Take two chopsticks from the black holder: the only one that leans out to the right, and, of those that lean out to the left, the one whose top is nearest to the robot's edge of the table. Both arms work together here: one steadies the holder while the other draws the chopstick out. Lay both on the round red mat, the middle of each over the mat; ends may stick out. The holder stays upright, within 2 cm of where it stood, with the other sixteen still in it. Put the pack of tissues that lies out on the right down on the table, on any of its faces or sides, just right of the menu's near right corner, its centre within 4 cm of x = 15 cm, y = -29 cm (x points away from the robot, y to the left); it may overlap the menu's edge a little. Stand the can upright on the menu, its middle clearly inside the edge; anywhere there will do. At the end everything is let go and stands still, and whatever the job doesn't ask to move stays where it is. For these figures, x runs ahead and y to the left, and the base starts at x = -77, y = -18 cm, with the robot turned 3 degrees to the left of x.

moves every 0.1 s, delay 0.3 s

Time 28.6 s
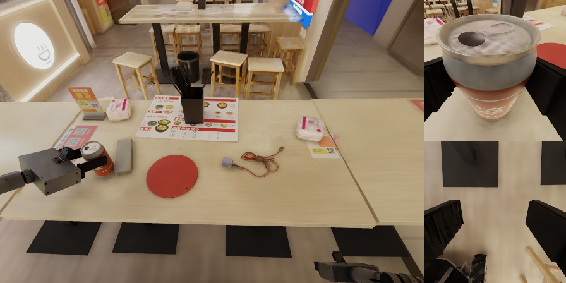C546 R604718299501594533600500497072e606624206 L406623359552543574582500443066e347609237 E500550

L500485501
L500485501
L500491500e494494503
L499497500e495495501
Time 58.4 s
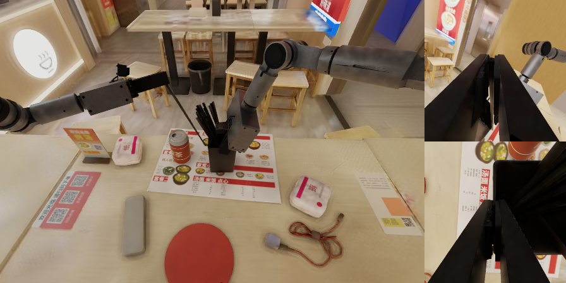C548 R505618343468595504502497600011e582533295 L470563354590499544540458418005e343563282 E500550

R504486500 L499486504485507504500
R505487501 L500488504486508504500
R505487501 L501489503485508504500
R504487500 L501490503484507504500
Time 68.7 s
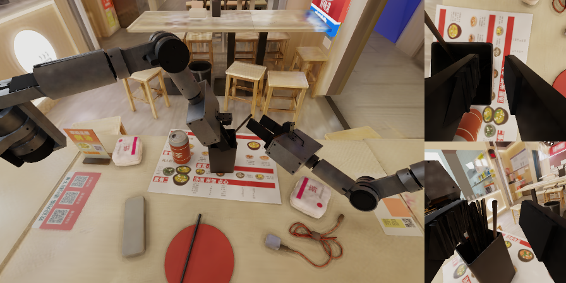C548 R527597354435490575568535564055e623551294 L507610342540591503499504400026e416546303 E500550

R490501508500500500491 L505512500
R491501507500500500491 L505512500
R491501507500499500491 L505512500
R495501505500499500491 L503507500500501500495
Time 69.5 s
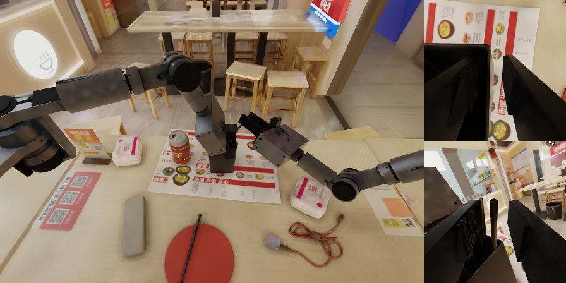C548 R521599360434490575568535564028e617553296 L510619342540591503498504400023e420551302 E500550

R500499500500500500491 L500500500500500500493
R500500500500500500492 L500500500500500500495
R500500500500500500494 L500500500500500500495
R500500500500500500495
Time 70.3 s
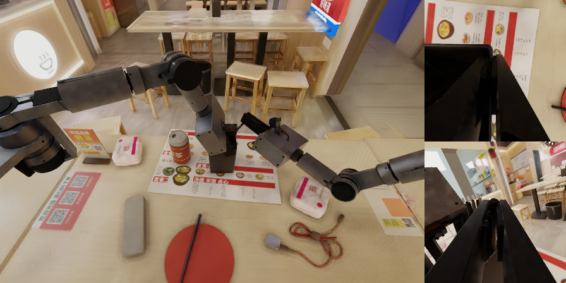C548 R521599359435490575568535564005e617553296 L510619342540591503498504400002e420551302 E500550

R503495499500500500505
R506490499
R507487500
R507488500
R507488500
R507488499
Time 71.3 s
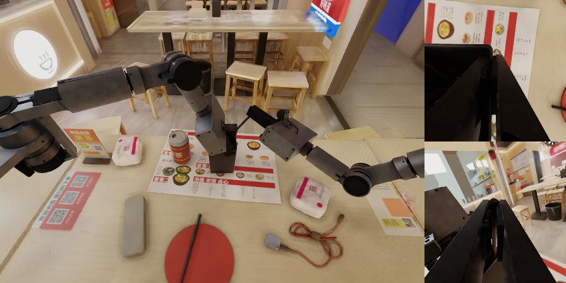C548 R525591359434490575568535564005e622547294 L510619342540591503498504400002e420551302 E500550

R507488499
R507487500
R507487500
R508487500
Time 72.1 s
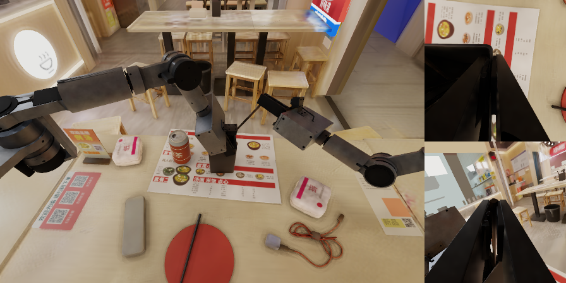C548 R531581358434490575568535564005e630539291 L510619342540591503498504400002e420551302 E500550

R507488500e512497493
R508488500
R507487499
R507487499
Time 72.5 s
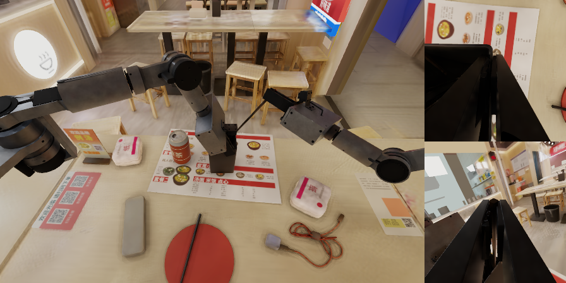C548 R534577357434490575568535564005e635536288 L510619342540591503498504400002e420551302 E500550

R507488499
R507487500
R507487500
R508487499
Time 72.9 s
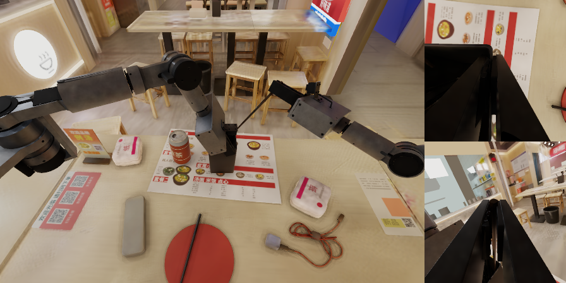C548 R537571357434490575568535564005e639534285 L510619342540591503498504400002e420551302 E500550

R508488499
R507487500
R506491496494498500500
R505495492488496499500
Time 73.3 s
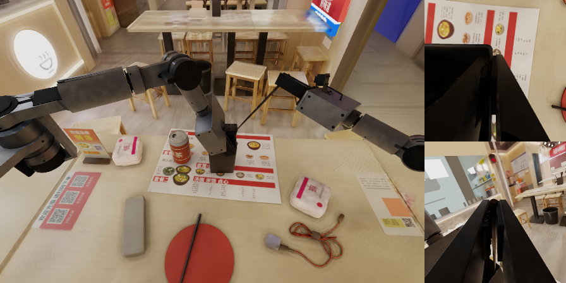C548 R540566357434490575568535564005e643531281 L510619342540591503498504400002e420551302 E500550

R505494492488496499500 L500500500500500500524
R505493492488496499500 L500500500500500500524
R505494491487496498500 L497495500500500500506
R505493491487497498500 L495489500
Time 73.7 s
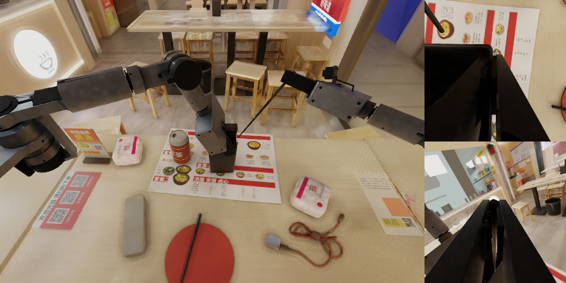C548 R542564354431499573566542563005e649527275 L510619342540591503498504400011e420551302 E500550

R504492492487497499500 L494487500
R504493492487496499500 L495487500
R505493492488496499500 L495487500
R505494492488496499500 L495487500
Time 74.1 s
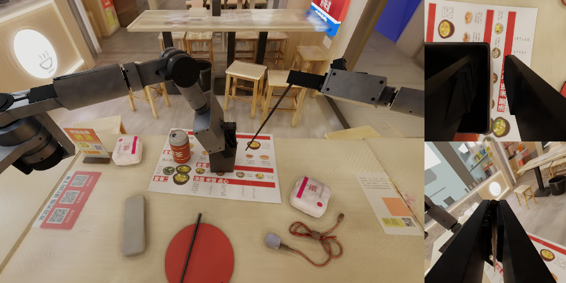C548 R543563350427517566564552557005e656524267 L509617342540592502498504400026e419550302 E500550

R504494492487496499500 L494487500500500497500
R504494492487496499500 L493488500500500496500
R502496496493498500500 L495494501
R502494496493498499500 L495494500500499495500
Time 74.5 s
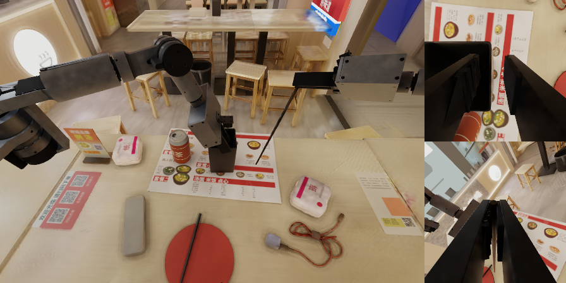C548 R545562345424531557561562549005e660526263 L507611341541591502497504400026e416547303 E500550

R504493492488496498500 L492491500500499490500
R504489492487496499500 L489488501500500489500
R503489492487496499500 L489490500500500490500
R503489491487496498500 L490490501500500490500
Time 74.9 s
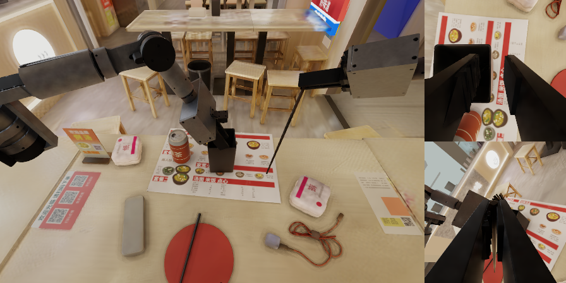C548 R547561342422540547560568542005e661526262 L505607341548588502498504400026e408548304 E500550

R503490491487496498500 L490491500500500490500
R503489492487496499500 L490490500500499490500
R503490492487496499500 L489490500500499490500
R502494496493498499500 L493495500500500494500
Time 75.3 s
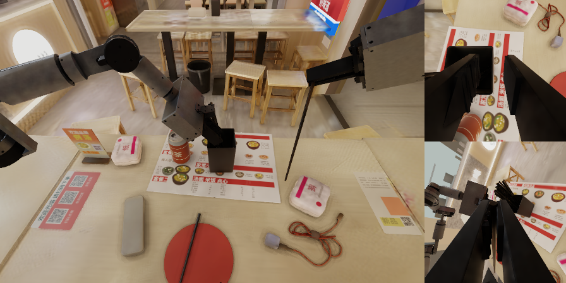C548 R548556338420550533559575531005e658523263 L501602342561579502499504400026e394552305 E500550

L497500500
Re500505502
Re500505502
hold
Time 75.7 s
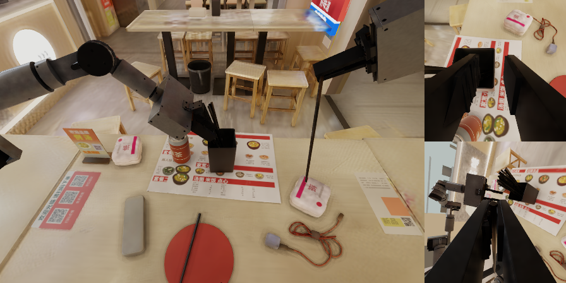C548 R549553335419554522558578523005e656521265 L497599342569572503500504400026e385555304 E500550

hold
hold
hold
hold
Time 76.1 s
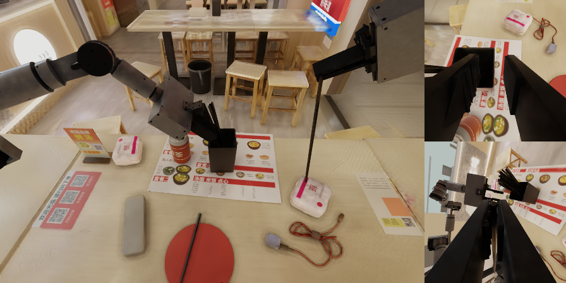C548 R549552335419554522558578523005e656521265 L497599342569572502500504400026e385555304 E500550

hold
R495507499497500498500e495499505
R484525497491500495500e483495515
R469548493483501491500e467494528
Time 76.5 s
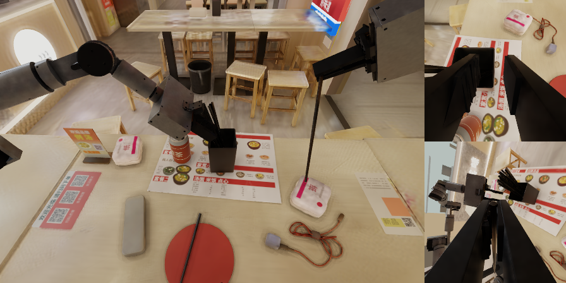C548 R549552335419554522559578523005e655521266 L497599342569572502500504400026e385555304 E500550

R457570484476501486500e452498539
R450585472472500484500e439507545
R448591460471501483500e434518544
R451590450472501483500e434528538
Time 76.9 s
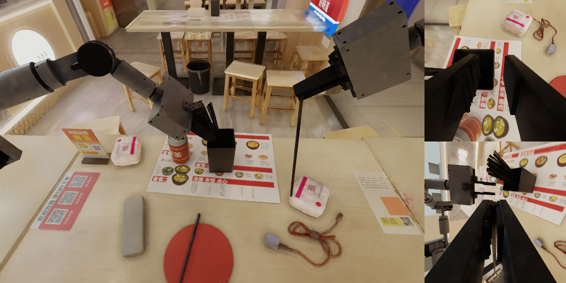C548 R537571332427568509568573503005e642522276 L497599342569572502500504400026e385555304 E500550

R458581445475500485500e440534529
R469563450480500488500e453532519
R482537467488500493500e472521510
R493514487496500497500e489508503
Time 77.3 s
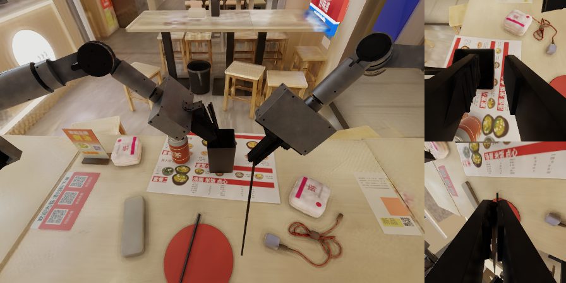C548 R519603317442579482581554477005e621528291 L497599342569572503500504400026e385555304 E500550

R499503498
hold
hold
hold
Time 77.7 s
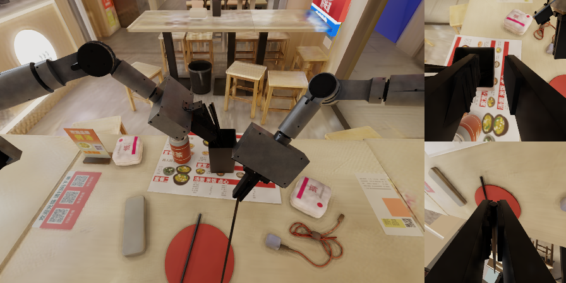C548 R512617305449581470585543469005e609536296 L497599342569572503500504400026e385555304 E500550

R497505498500500497500e492502501
R490519493500499489500e470506503
R482532487500499480500e444512503
R477538482501501475500e428517498
R476536480504503475500e427518491
R479528481505504479500e438516487
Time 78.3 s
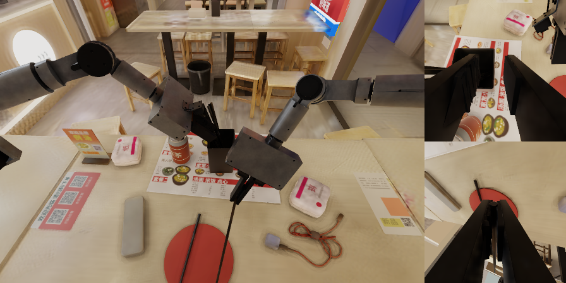C548 R509622304459586470590532469005e601537296 L497599342569572502500504400026e385555304 E500550

R485516486503503488500e460511489
R493506494501501496500e484505495
R499502499
hold
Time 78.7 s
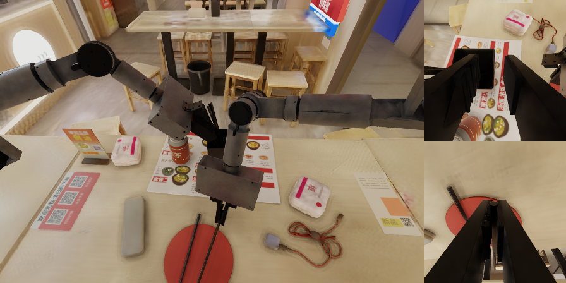C548 R501635297488596474594502465005e575543295 L497599342569572503500504400026e385555304 E500550

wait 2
R501504501
R502508502
R503510502
R504511503
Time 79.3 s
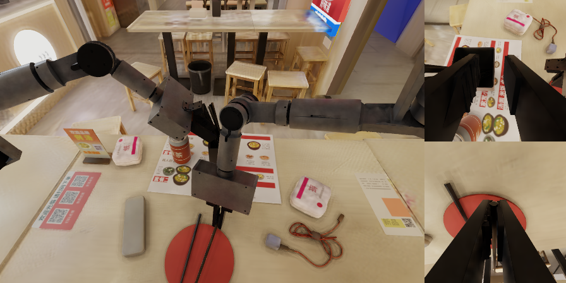C548 R500637296491596475593500464005e571545294 L497599342569572503500504400026e385555304 E500550

R503510502
R503510502
R502509501
R501508500
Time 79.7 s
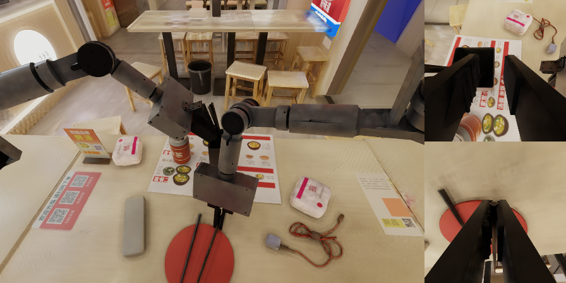C548 R501640297490596474593500464005e572547294 L497599342569572503500504400026e385555304 E500550

R500504500500500500519
R500501500500500500519
R500500500500500500506
hold
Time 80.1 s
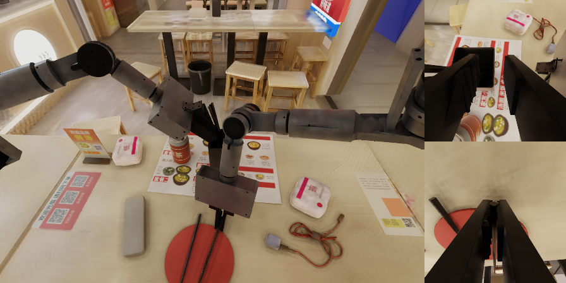C548 R501644297490596474593500464011e572549294 L497599342569572503500504400026e385555304 E500550

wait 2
R500494500
R500489500
R500486501
R500486501
R500486500500500500540
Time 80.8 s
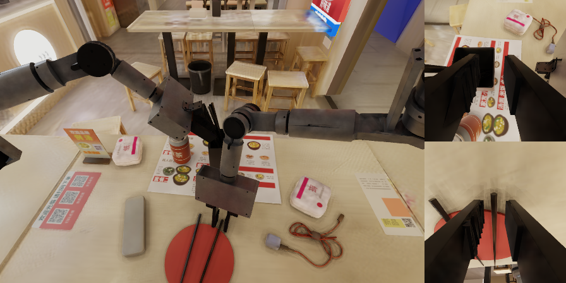C548 R501643297490596475593500464024e572548294 L497599342569572503500504400026e385555304 E500550

R500486500500500500540
R500486501500500500523
R500486501500500500508
R499486500
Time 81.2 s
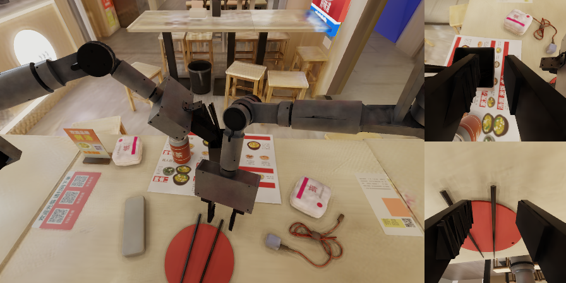C548 R502637297491596475593500464056e573545294 L497599342569572503500504400026e385555304 E500550

R500486500
R500485500
R500485500
R499492500
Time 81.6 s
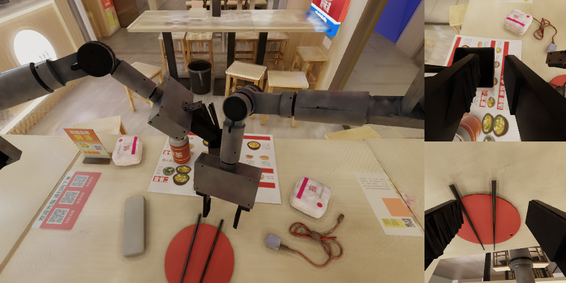C548 R502632297491596474593499464071e573542294 L497599342569572503500504400026e385555304 E500550

R500498501
hold
hold
hold
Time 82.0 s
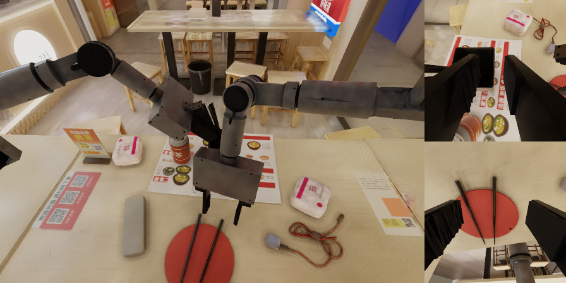C548 R502627297491596475593500465071e574539294 L497599342569572503500504400026e385555304 E500550

hold
hold
hold
hold
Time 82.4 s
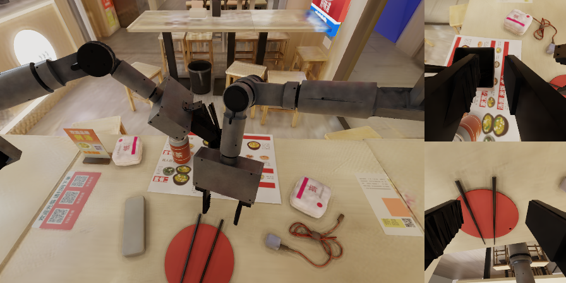C548 R502627298491596475593500464071e574539294 L497599342569572503500504400026e385555304 E500550

hold
hold
hold
hold
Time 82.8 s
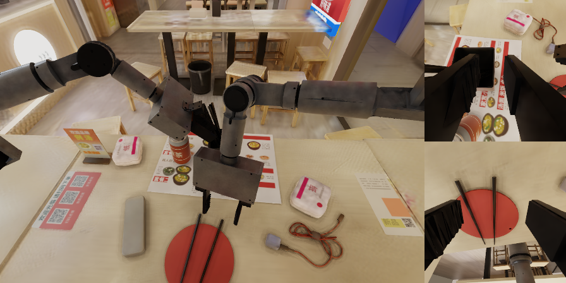C548 R502627298491596475593500464071e574539294 L497599342569572503500504400026e385555304 E500550

hold
hold
hold
hold
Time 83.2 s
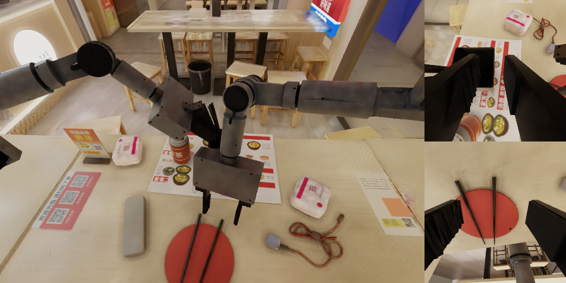C548 R502627298491596475593500464071e574539294 L497599342569572503500504400026e385555304 E500550

done
